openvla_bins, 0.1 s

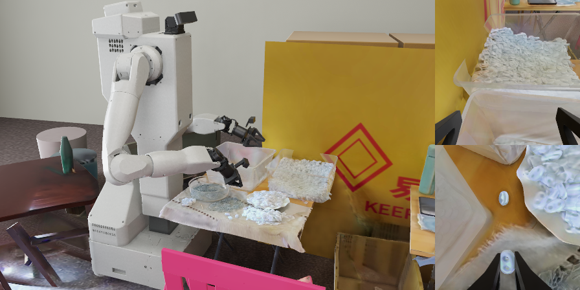R 104 183 1959, 58 61 54, 16 57 -81, 13. L 221 -13 2141, 88 45 -16, -33 33 -88, 89. Camera 902, 0 -94 -34

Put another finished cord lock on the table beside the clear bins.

134 131 134 131 127 125 22 128 128 128 128 128 128 253
